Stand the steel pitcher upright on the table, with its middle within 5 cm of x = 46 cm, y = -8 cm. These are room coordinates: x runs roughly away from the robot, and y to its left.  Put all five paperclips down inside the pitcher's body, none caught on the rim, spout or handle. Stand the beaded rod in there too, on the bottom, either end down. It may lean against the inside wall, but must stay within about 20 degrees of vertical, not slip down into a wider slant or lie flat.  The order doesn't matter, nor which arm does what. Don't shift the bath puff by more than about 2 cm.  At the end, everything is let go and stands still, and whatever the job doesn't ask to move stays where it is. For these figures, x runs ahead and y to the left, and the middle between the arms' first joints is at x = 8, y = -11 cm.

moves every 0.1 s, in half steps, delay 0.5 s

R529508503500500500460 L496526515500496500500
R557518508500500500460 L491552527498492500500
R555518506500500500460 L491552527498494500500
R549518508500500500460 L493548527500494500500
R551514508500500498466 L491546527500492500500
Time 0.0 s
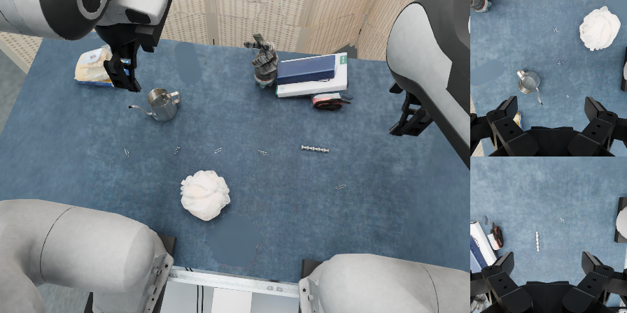C569 R573628321499600500481499402085e553544205 L452624343501600503481503402085e430543224

R573522508500500498475 L488566534498490500500
R551518506500498500484 L491548527498494500500
R543514509500498500493 L495540527500494500500
R551514508 L491544525500492500500
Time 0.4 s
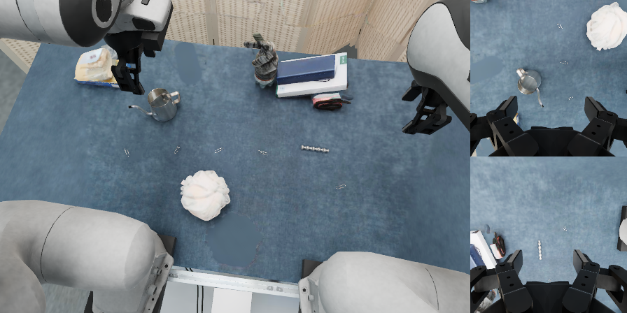C569 R582631322499600500481500402055e553542209 L451633347501600503486503401085e432539233

R576522509 L488568536500490500500
R551518506 L491550527498494502500
R543512507 L493538525500494502500
R551514508 L491544527500492500500
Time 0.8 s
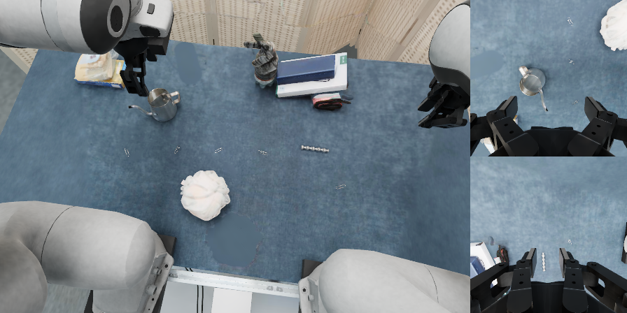C569 R593634323499600500482500402030e555540215 L449643352501600502492502400085e434536243

R571522508 L490566531498490500500
R551518506 L493552527498494500500
R517506504 L497528523500496500500
L496522517500496500500
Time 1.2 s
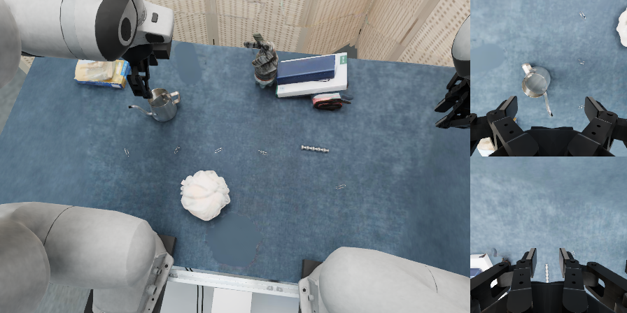C569 R604637325499600500482500402030e558538222 L447653358500600501498501400085e435535255

L494534515500494500500
L496532517
L497520512500498500500
L497514510
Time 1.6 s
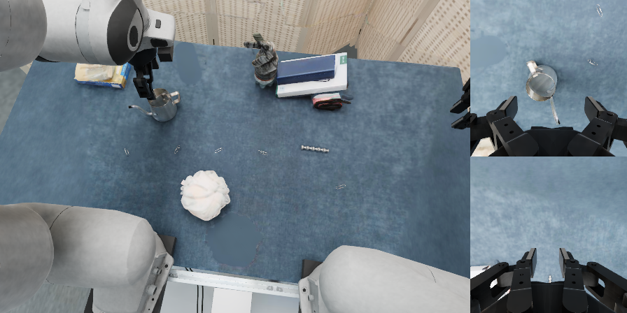C569 R614641326499600500481500402030e560536227 L446663363500600500502500400085e436535265

L497514510498496500500
L497516508
L497514508
L497514508
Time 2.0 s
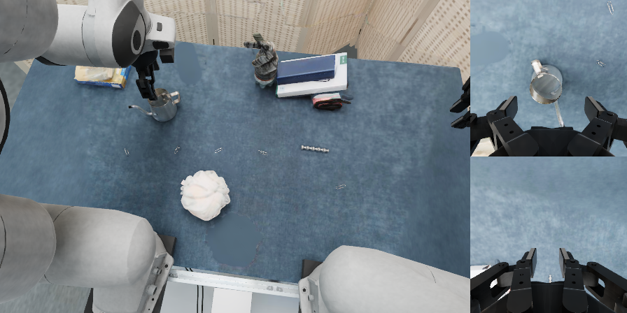C569 R614641326499600500482500402030e560536227 L445668365500600501505501400085e437535271

L497510506
L498506504
hold
hold
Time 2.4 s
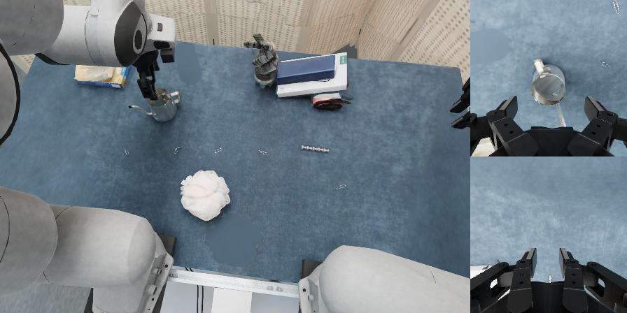C569 R614641326499600500482500402030e560536227 L444671367500600500507500400085e437536275

hold
L498524500
L496548500500502500500
L496564500500504500500
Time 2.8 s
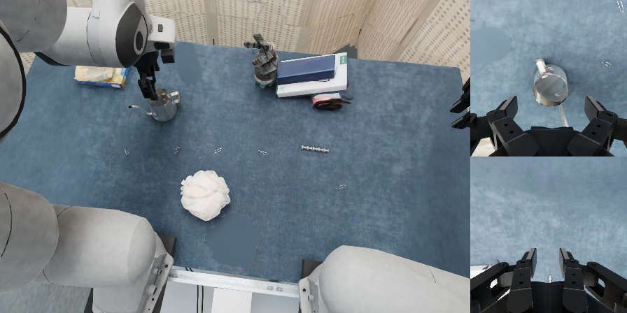C569 R614641326499600500482500402030e560536227 L444672368500600500507500400085e437537279

L496560502
L496552502502504500500
L496552502502506500500
L498534500
L500518502
L500508502
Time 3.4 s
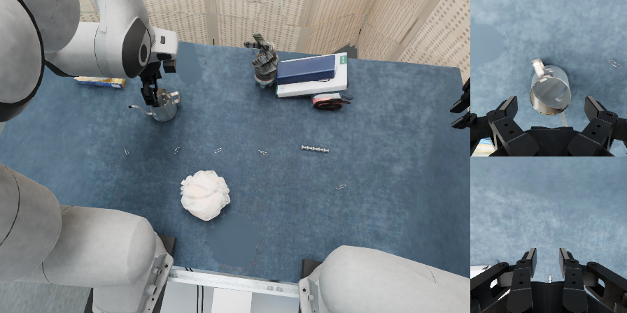C569 R614641326499600500482500402030e560536227 L443683367500600499505499400085e438539286

L500510500
L500512500
L500506502500500500460
L500502500500500500460
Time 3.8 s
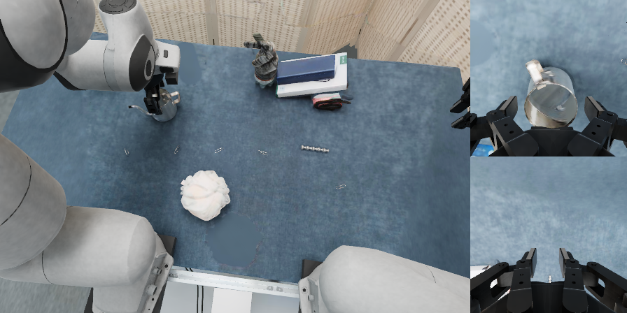C569 R614641326499600500482500402030e560536227 L443691368500600500502500400085e438541293

L500502500500500500460
L500502500500500500460
L500504500500500500460
L500504500500500500460
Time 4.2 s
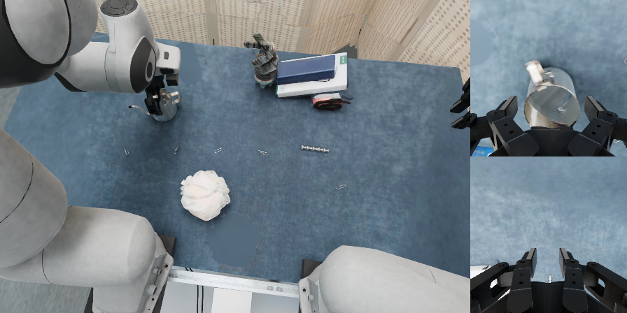C569 R614641326499600500482500402030e560536227 L443692368500600500502500400083e438542294

L500494500500500500460
L500484500
L500462500
L500446498
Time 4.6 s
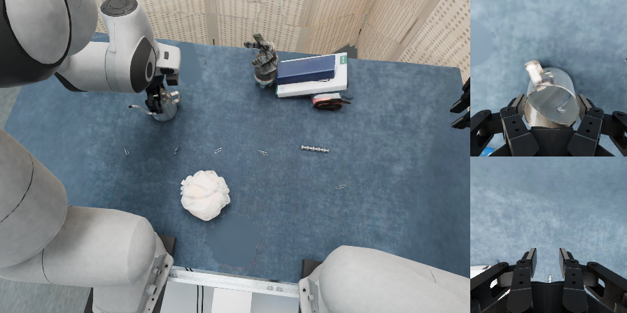C569 R614641326499600500482500402030e560536227 L443692368500600500502500400064e438542294

L500462496
L500488496
L500506498
hold
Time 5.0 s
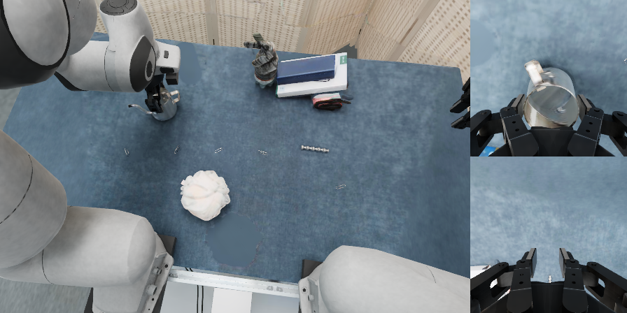C569 R614641326499600500482500402030e560536227 L443689368500600501502501400064e438541292

hold
hold
L527500491500486500490
L553500484498472500490
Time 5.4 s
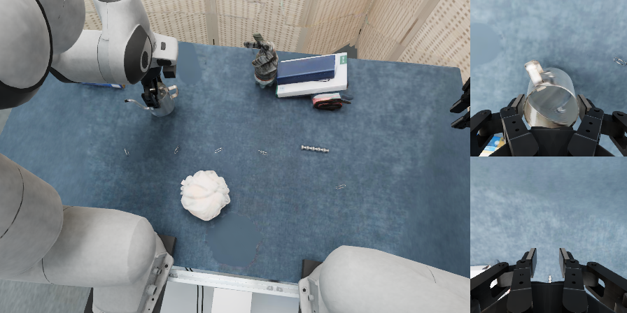C569 R614641326499600500482500402030e560536227 L443685367500600500502500400064e438539287

L574498477500466500490
L572496480500466500490
L564496479500466500490
L566500478500464500490
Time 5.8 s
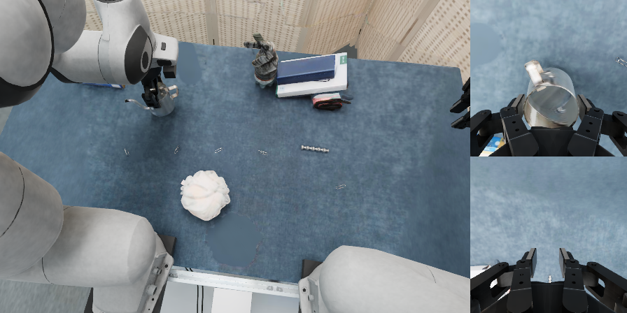C569 R614641326499600500482500402030e560536227 L444685367500600500507500400064e438539287

L570500478500464500490
L570498480500466500490
L568498480500466500490
L568498480500464502490
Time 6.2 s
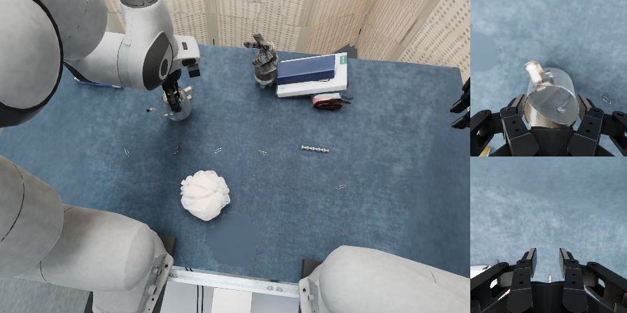C569 R614641326499600500482500402030e560536227 L457685364500600500529500404064e441539286

L568498478500464502490
L570500480500466500490
L568500482500466500490
L568502482498464500490
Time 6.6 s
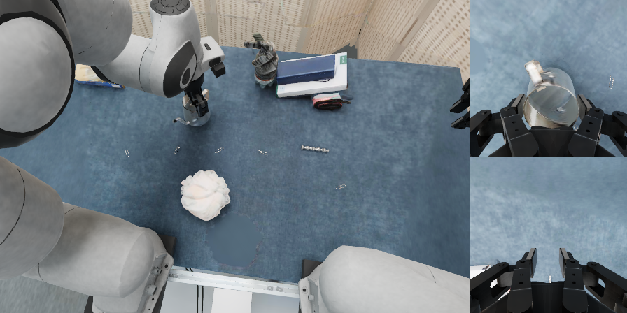C569 R614641326499600500482500402030e560536227 L471685359500600500553500415064e444539285

L564506483498466500490
L554512484500470500490
L535512490500480500490
L525516493500492500490
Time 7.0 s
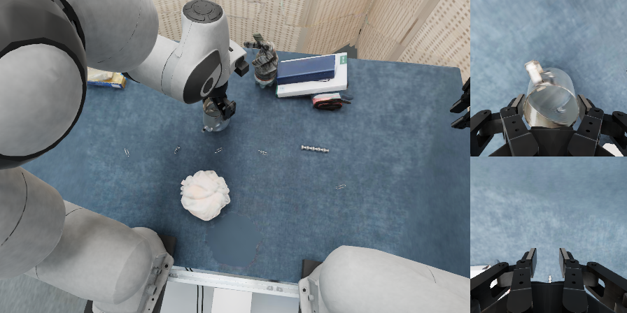C569 R614641326499600500482500402030e560536227 L485684355500600500573500432064e447539284

L520518498
L518522496
L518518496
L514512496
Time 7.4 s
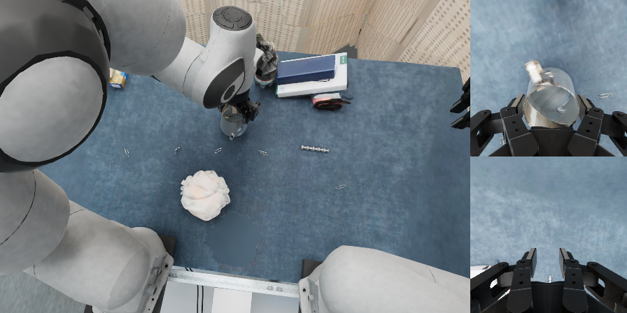C569 R614641326499600500482500402030e560536227 L498686351500600500587500452064e451540286

L512510499
L508508499
L504510500
L502510500
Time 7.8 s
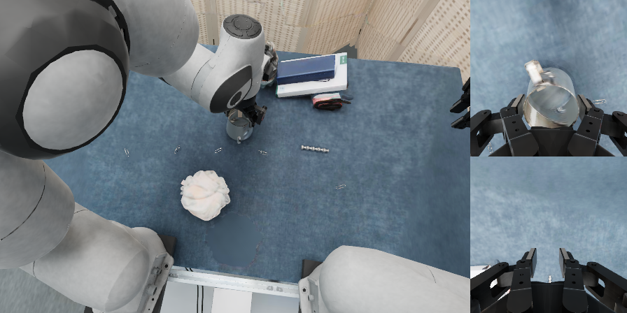C569 R614641326499600500482500402030e560536227 L501689350500600499588500452064e454542289

L502512500
L502508502
L502504502502500500521
L502502502502500500521
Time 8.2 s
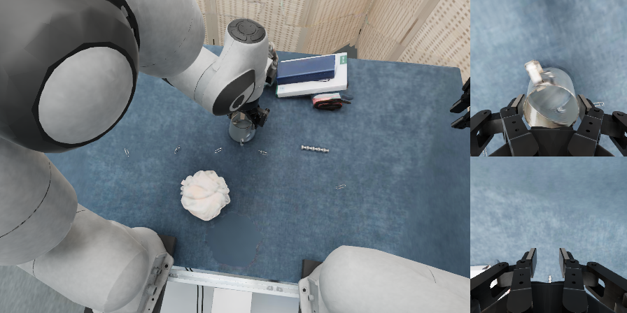C569 R614641326499600500482500402030e560536227 L502691350500600499588500452064e455543290

L502504500500500500521
L500504498500500500514
L500502500500498500506
hold
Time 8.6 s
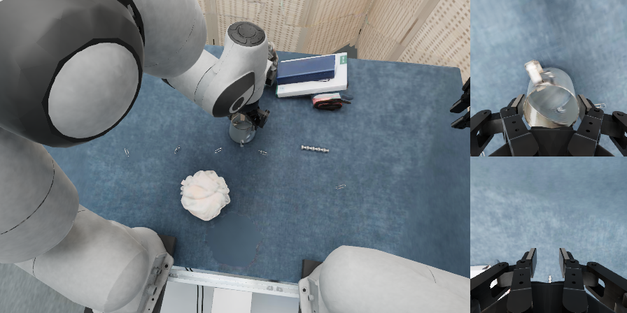C569 R614641326499600500482500402030e560536227 L503692350500600499588500452064e455543291

hold
hold
hold
L500468498
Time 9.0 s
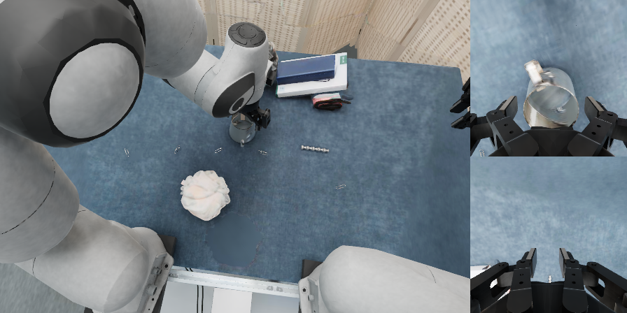C569 R614641326499600500482500402030e560536227 L503692350500600500588500452085e455543291

L500436498
L493424489498508500500
L486442480498514500500
L470486467498524500500
L461508460500534500500
L457518455500538498460
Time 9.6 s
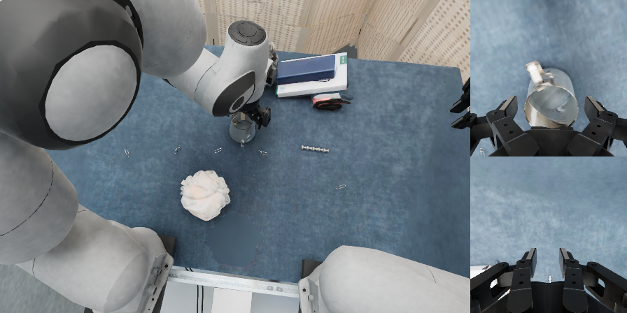C569 R614641326499600500482500402030e560536227 L503687351500600501588500453085e454542288

L459520458500538498460
L466528468500538498460
L473538475500538500460
L482548486500534500466
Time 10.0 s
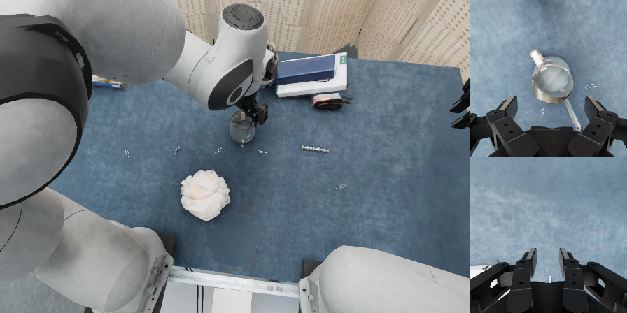C569 R614641326499600500482500402030e560536227 L499680346499600500580501441085e449538279

L489548493500528500475
L496540498500522498484
L496520500500512500493
L498516500500510500500
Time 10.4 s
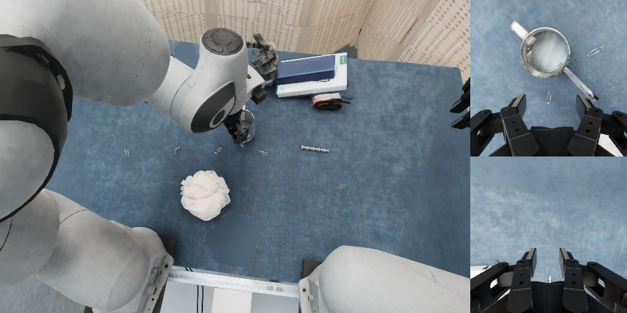C569 R614641326499600500482500402030e560536227 L491686337500600500557500418055e448537277

L498516500500512500500
L498522500500512500500
L498520502500510500500
L498514502500508500500
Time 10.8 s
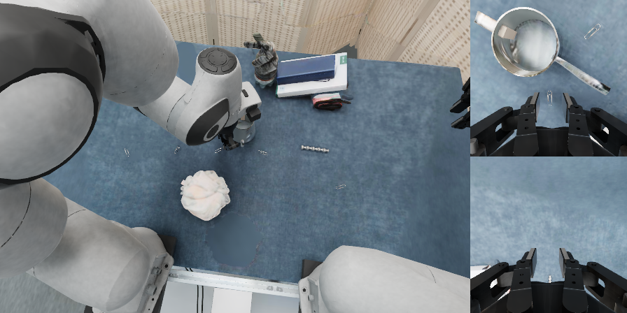C569 R614641326499600500482500402030e560536227 L489694336500600499544500410030e450539283

L500514500500508498500
L498516500500510500500
L498514500500508500500
L500508500
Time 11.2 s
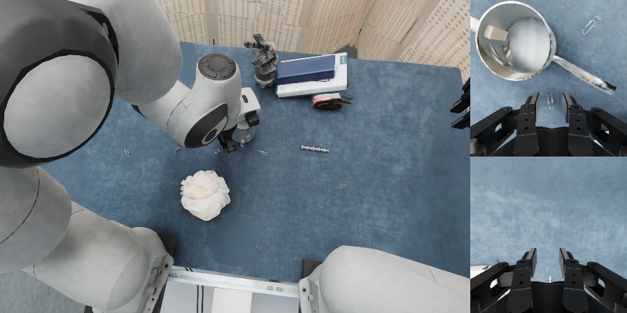C569 R614641326499600500482500402030e560536227 L489697336499600499537500407030e452541287

hold
hold
hold
L496506500500488500500
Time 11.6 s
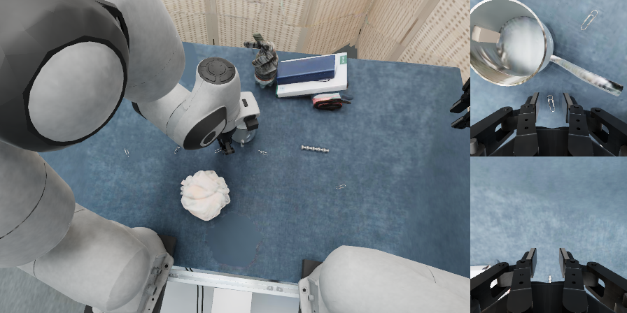C569 R614641326499600500482500402030e560536227 L489700336500600499531499405030e453542290

L494510499500476500500
L494512499502472500500
L496512496502472500500
L498508498500484500488
L500506500500496500488
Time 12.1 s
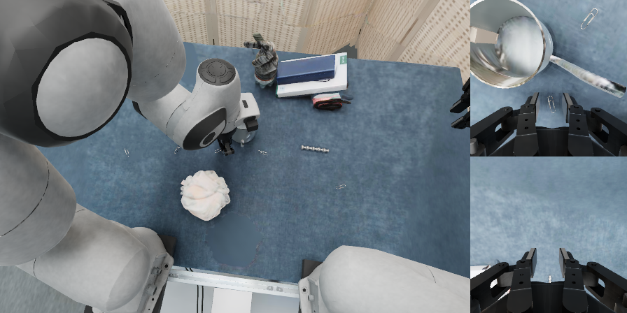C569 R614641326499600500482500402030e560536227 L488700336500600499533500406030e454543291

L502504502500500498491
L500506500
L500508500
L500506500
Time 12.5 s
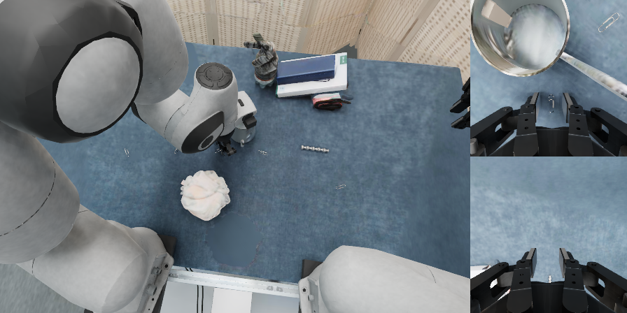C569 R614641326499600500482500402030e560536227 L487703335499600500549500413026e455543292

L500500500
hold
L500498500
hold
